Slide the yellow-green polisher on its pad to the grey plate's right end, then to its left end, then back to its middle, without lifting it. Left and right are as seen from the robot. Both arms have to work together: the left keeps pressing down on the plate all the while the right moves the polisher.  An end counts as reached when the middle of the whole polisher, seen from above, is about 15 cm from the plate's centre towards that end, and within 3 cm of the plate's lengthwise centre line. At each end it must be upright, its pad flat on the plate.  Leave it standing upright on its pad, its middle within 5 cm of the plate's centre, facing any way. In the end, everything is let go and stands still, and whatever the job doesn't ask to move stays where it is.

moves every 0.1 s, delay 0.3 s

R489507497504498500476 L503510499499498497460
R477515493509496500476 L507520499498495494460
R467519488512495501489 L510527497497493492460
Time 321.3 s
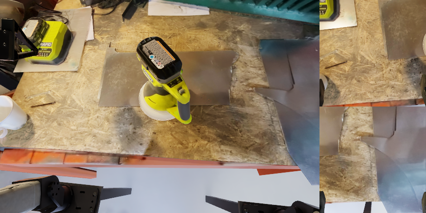C565 R590566297503589545600501492098 L421566315505588546600500491098

R463517485514495502500 L513527496498491490460
R464518486514496502500 L515526496499491488460
R475515490509498502500 L514518496499493490472
R476516490509499502500 L515519496499493489488
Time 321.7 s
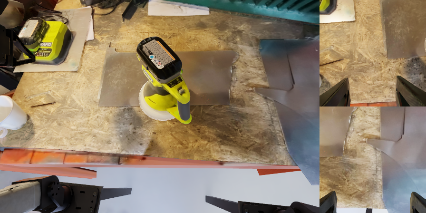C565 R583572295500585553600501498075 L421573315505590544600497495038

R474517492511499502500 L516521498499493489500
R468521488512498502500 L517526496498492487500
R479514491509500502500 L515518497498493489500
R481515492509501502500 L515518496498493489500
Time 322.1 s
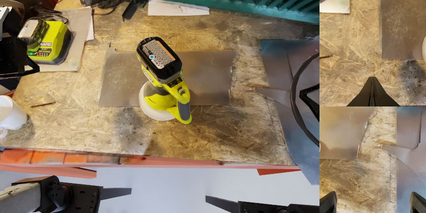C565 R572578292495577564600502506075 L424582314508590543599489503000

R478517494512501502500 L516520498499493488500
R472522490513500502500 L518526497498492487500
R485514493510503501500 L516519497498494489500
R487513495510505501500 L516518497498493489500
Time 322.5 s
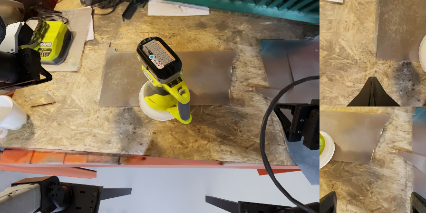C565 R562583288488567573599503514075 L426590314513590541598482510000

R482514497513504502500 L516520499499493489500
R476519494514502502500 L517526498498492488500
R488513496511505501500 L515519497497493489500
R489512498512505501500 L515519497497493489500
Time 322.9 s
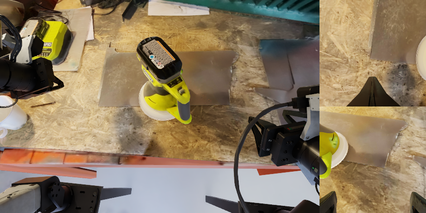C565 R551590285481558579598502521075 L429598314517590541595474518000

R483511499515504503500 L516520500498493488500
R477518496515501501500 L518527498497492487500
R487515498511503500500 L515520497497494489500
R487517500511504498500 L516521498496493489500
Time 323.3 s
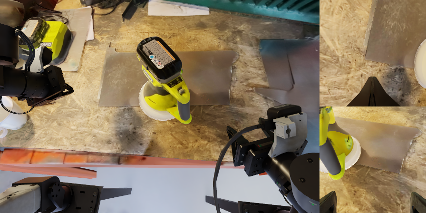C565 R541596283476547585596502526075 L432606314521589541591467525000

R481516501513502500500 L516524502496493488500
R477522500513500498500 L517529501495493488500
R487521500510500494500 L515525498494494489500
R491517503509500492500 L515520499495496491500
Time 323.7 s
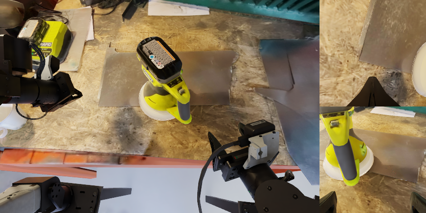C565 R531600282471534590596503529075 L435613315525587543586460531000

R490512507509500494500 L514516501497497493500
R490511507508499494500 L513517501497498494500
R493515506506499492500 L511515500497498495500
R495512505505498493500 L510513499497499496500
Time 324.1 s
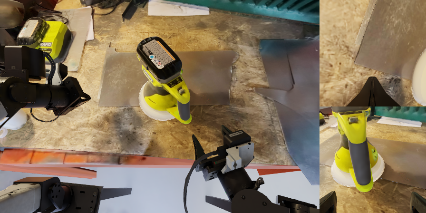C565 R524605282469522592595503531075 L438621316529586542581455537000

R496508505504499494500 L510511499497499496500
R496508504503499494500 L509510499497499496500
R495506504503498496500 L508509499498500497500
R495506504503498497500 L508509499498500497500
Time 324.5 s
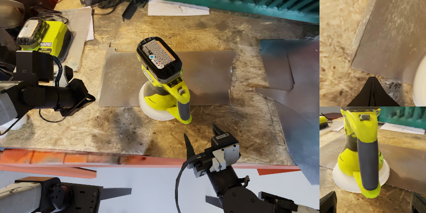C565 R520609284468517593594498533075 L440625317530586542579453539000

R495507504503498497500 L508509499498500497500
R497506503501498497500 L507507498498500497500
R500505502500499496500 L506505498498500497500
L505503498498500497500
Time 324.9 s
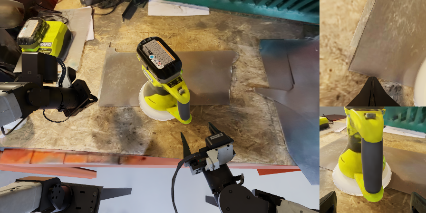C565 R517610286467514593594495534075 L441627318531586542579452540000

L505503498498500497500
L505503498
L505502498
L505502498
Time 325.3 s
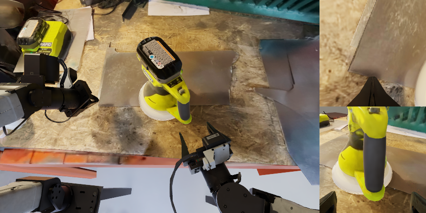C565 R517612286467514593594493535075 L441628318531586541578452540000

L505502498
L505502498
L505502498
L505502498
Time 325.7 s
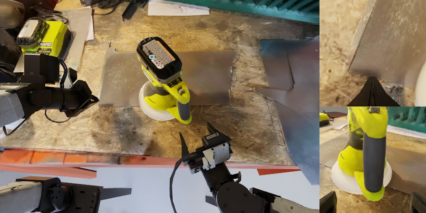C565 R517612286467514593593492535075 L441628318531586541578452540000

L504502499
L503501499
L502501499
hold
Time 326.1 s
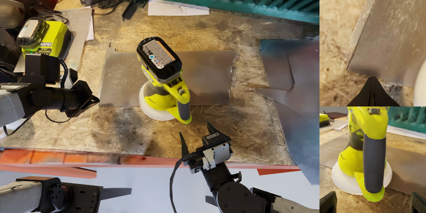C565 R517612286466514593593492535075 L442628317532586540577452541000

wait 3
R498500506 L504506503
R495501513 L506511506
R491502520 L508519507
R485502524 L508523507
R481499525501497502500 L507522507
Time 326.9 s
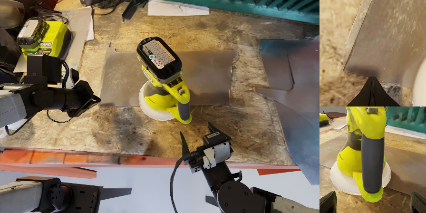C565 R518612287467515593594492534075 L443629318533585541577450540000

R481499525501497502500 L504520506
R481500523501497501500 L501516504499498502500
R482499523501497501500 L499513502498498503500
R483499521501497501500 L496511498497498504500
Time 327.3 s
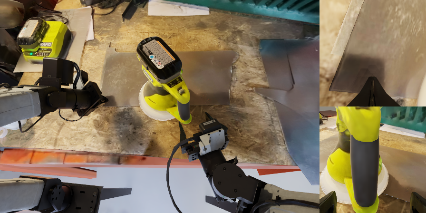C565 R517614294469515594594492532075 L446635321535584540577449539000

R484499519501497502500 L494513495496498505500
R484499517501497502500 L492517490494498506500
R485499516 L490522485492498507500
R488497511501498501460 L487528479489497508500
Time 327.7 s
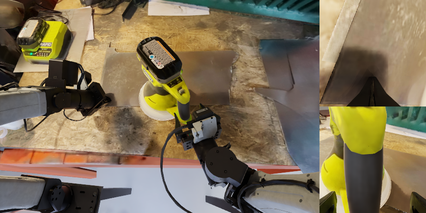C565 R514615302469516594594492532075 L448638322536584541576449539000

R490497507501498501460 L485533474487497509500
R492497504501499501460 L483536471486497510500
R495498504501500501464 L483534472487497510500
R496498505501501501469 L482535470486497511500
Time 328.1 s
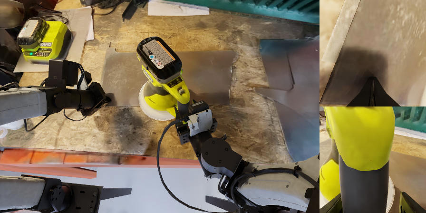C565 R512615305467516593594492534045 L448638322536584541576449539000

R496498505501501501469 L481536469486496511500
R496498505501501501469 L481538467485496512500
R496498505 L480540465484496512500
R496498505 L479542463483496513500
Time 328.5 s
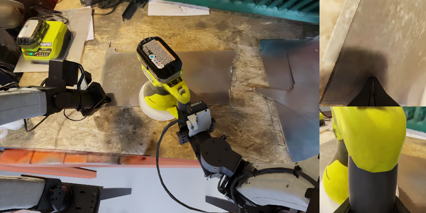C565 R511615305466516593593493536032 L448638322536584541576449539000

R496498505 L478543461482496513500
R496498505 L477545460482496514500
R496498505 L477545460482496514500
R496498505 L477545460482496514500
R496498505 L477545460482496514500
R496498505 L477545460482496514500
R496498505 L477545460482496514500
R496498505 L477545460482496514500
R496498505 L477545460482496514500
R496498505 L477545460482496514500
R496498505 L477545460482496514500
R496498505 L477545460482496514500
R506498508502503499490 L477545460482496514500
R515498512502505498490 L477545460482496514500
R528497517502508497490 L477545460482496514500
R541497521503512495490 L477545460482496514500
R540497518503513494490 L477545460482496514500
R551497520503517492490 L477545460482496514500
R562497523504522491490 L477545460482496514500
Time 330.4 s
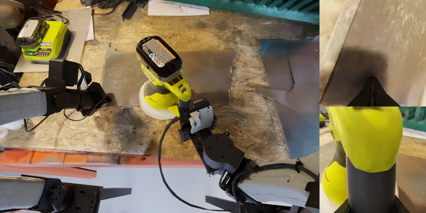C565 R512615307464515592593495538031 L448638322536584541576448539000

R561497522504523491490 L477545460482496514500
R566496526504523492490 L477545460482496514500
R570495529504521493490 L477545460482496514500
R564495525504520493490 L477545460482496514500
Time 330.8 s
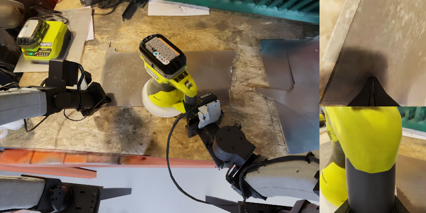C565 R516615310461516591592495540031 L448638322536584541576448539000

R563495526504518494490 L477545460482496514500
R562493528504515496490 L477545460482496514500
R554494524503513497490 L477545460482496514500
R554493525503513498490 L477545460482496514500
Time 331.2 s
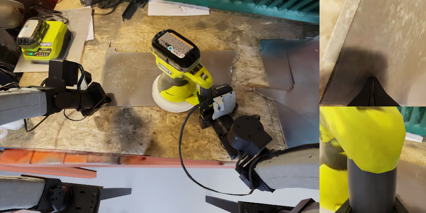C565 R528615317467516593593491535030 L448638322536584541576448539000

R556491528504512498490 L477545460482496514500
R550491525504512499490 L477545460482496514500
R553490530504513499490 L477545460482496514500
R556489534504512499490 L477545460482496514500
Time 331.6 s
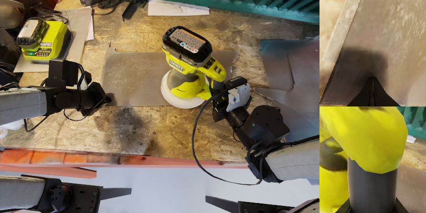C565 R537615322465516592592489537029 L448638322536584541576448539000

R550489531504512499490 L477545460482496514500
R552488531505513499490 L477545460482496514500
R551488531505513499490 L477545460482496514500
R550488532505512499490 L477545460482496514500
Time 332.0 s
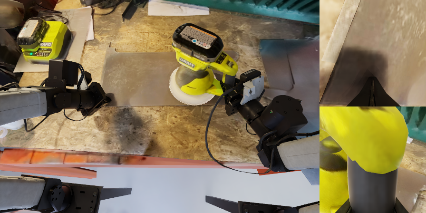C565 R546615327462516591591488540029 L448638322536584541576448539000

R544488527505514499490 L477545460482496514500
R543488526505515500490 L477545460482496514500
R542488525504514500490 L477545460482496514500
R543488525504514500490 L477545460482496514500
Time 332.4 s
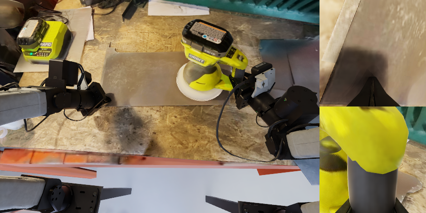C565 R553615332460516590590488542029 L448638322536584541576448539000

R542487525504515499490 L477545460482496514500
R541487524504516500490 L477545460482496514500
R540487524505516500490 L477545460482496514500
R541487524505517500490 L477545460482496514500
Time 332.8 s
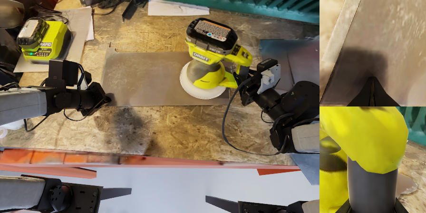C565 R557615334457516589589488545029 L448638322536584541576448539000

R542487524505517500490 L477545460482496514500
R541487523504517500490 L477545460482496514500
R539487522504517500490 L477545460482496514500
R537487521504518500490 L477545460482496514500
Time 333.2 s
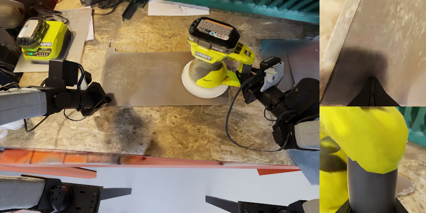C565 R559615335456516588588488546029 L448638322536584541576448539000

R536487520504518500490 L477545460482496514500
R535487520504518500490 L477545460482496514500
R535487520504518500490 L477545460482496514500
R536487520504518500490 L477545460482496514500
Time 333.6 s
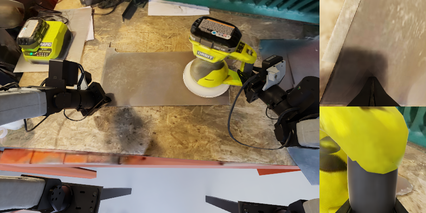C565 R560615336455516588587487547029 L448638322536584541576448539000

R536487520504518500490 L477545460482496514500
R535487520504518500490 L477545460482496514500
R526488518504515501504 L477545460482496514500
R517489516503512502500 L477545460482496514500
R502490513501508504500 L477545460482496514500
R488492510500504505500 L477545460482496514500
R490492511500504505500 L477545460482496514500
R478493507499499507500 L477545460482496514500
R465494503497493509500 L477545460482496514500
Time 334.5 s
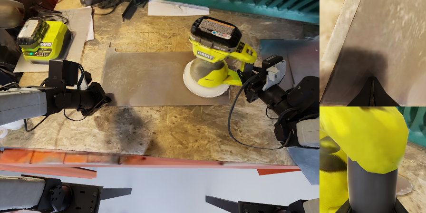C565 R560615336456516588588487546029 L448638322536584541576448539000

R466495502497492509500 L477545460482496514500
R456496498496488510500 L477545460482496514500
R444497494495482512500 L477545460482496514500
R447497494495482512500 L477545460482496514500
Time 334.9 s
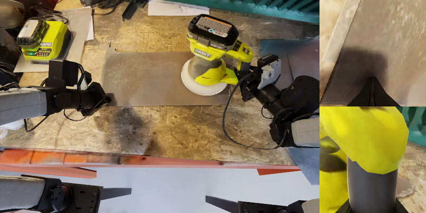C565 R557615337459516590589488543029 L448638322536584541576448539000

R438498491495479513500 L477545460482496514500
R431499488494476514500 L477545460482496514500
R436499488494477513500 L477545460482496514500
R430499488494477512500 L477545460482496514500
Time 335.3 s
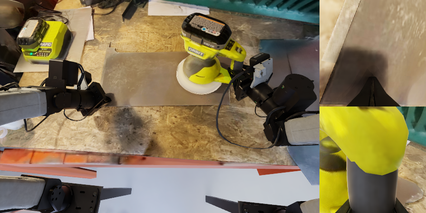C565 R552615338458517589589489544029 L448638322536584541576448539000

R425498490494478511500 L477545460482496514500
R433498490495480511500 L477545460482496514500
R430497490495480510500 L477545460482496514500
R429497490495481510500 L477545460482496514500
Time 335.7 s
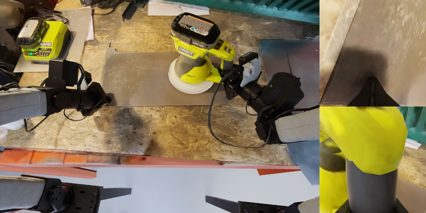C565 R545615339454516587587491548029 L448638322536584541576448539000

R437496491496482509500 L477545460482496514500
R433497491496482509500 L477545460482496514500
R430496491497482508500 L477545460482496514500
R437496490497483508500 L477545460482496514500
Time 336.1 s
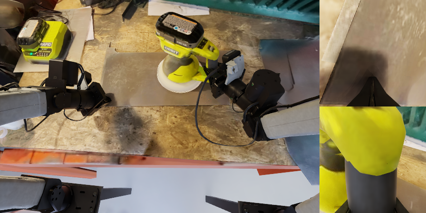C565 R532615340449516584585493553030 L448638322536584541576448539000

R434496490497482507504 L477545460482496514500
R431495490497482507500 L477545460482496514500
R438495490498483507500 L477545460482496514500
R435495488498483507500 L477545460482496514500
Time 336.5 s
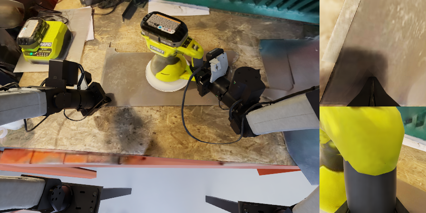C565 R522615342445516582583495556030 L448638322536584541576448539000

R432494488498483506500 L477545460482496514500
R438494488498484506500 L477545460482496514500
R433494488498484506500 L477545460482496514500
R431494488498484506500 L477545460482496514500
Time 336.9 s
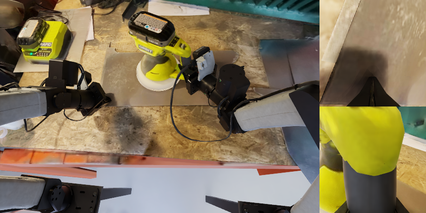C565 R512615344443516581581495558030 L448638322536584541576448539000

R438493487498484506500 L477545460482496514500
R438493486499484506500 L477545460482496514500
R440493486499484506500 L477545460482496514500
R438493486499485506500 L477545460482496514500
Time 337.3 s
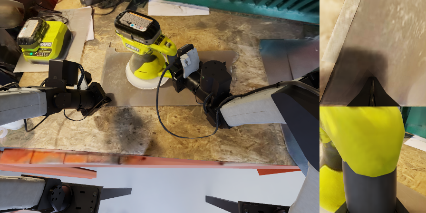C565 R501615346441517579579495561030 L448638322536584541576448539000

R446493484499485506500 L477545460482496514500
R450494483499485506500 L477545460482496514500
R451493483499485505500 L477545460482496514500
R450493483499485505500 L477545460482496514500
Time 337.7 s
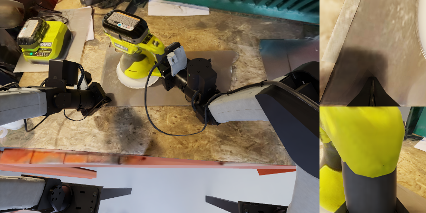C565 R493616347439516577578496563030 L448638322536584541576448539000

R451493482499486505500 L477545460482496514500
R453493481499486506500 L477545460482496514500
R455493481499486506500 L477545460482496514500
R455493481499486506500 L477545460482496514500
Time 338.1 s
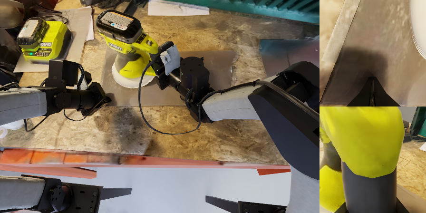C565 R488616348438517576577496564030 L448638322536584541576448539000

R454493481499486505500 L477545460482496514500
R456493481499486505500 L477545460482496514500
R459493480499486505500 L477545460482496514500
R462493480499486506500 L477545460482496514500
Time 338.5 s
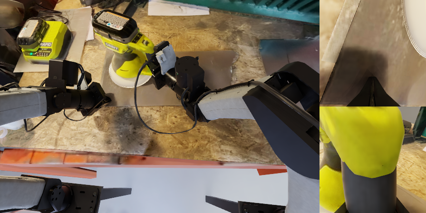C565 R485616348437517576577496564030 L448638322536584541576448539000

R463493480500486506500 L477545460482496514500
R463494479499486505500 L477545460482496514500
R463494479499486505500 L477545460482496514500
R463493479499486506500 L477545460482496514500
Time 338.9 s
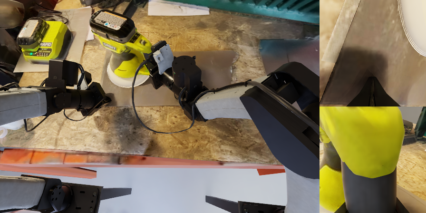C565 R484616348437517576577496564030 L448638322536584541576448539000

R464493480499486506500 L477545460482496514500
R463494479499486505500 L477545460482496514500
R462498473498484505490 L477545460482496514500
R460503466497482504490 L477545460482496514500
R457507457495480504490 L477545460482496514500
R455509449495479503490 L477545460482496514500
R453512444494478503490 L477545460482496514500
R454512445494478502490 L477545460482496514500
R452512443493477502490 L477545460482496514500
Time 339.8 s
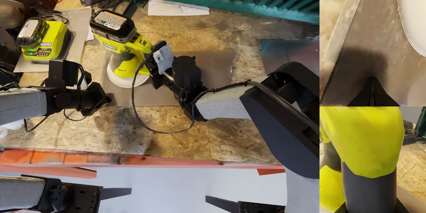C565 R484616348437516576577496564030 L448638322536584541576448539000

R453511445493477502490 L477545460482496514500
R452511442493476502490 L477545460482496514500
R452511444493476502490 L477545460482496514500
R453511445493475502490 L477545460482496514500
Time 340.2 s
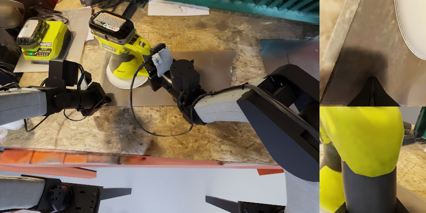C565 R483616347439515578578496562030 L448638322536584541576448539000

R452511444493475502490 L477545460482496514500
R452511445493475502490 L477545460482496514500
R452511445493475502490 L477545460482496514500
R452511444493475502490 L477545460482496514500
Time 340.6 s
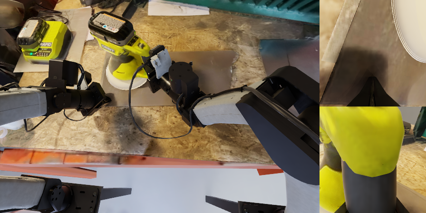C565 R483616345440515578579496562030 L448638322536584541576448539000

R452511445493475502490 L477545460482496514500
R452511445493474502490 L477545460482496514500
R453511446493474502490 L477545460482496514500
R451511444493474502490 L477545460482496514500
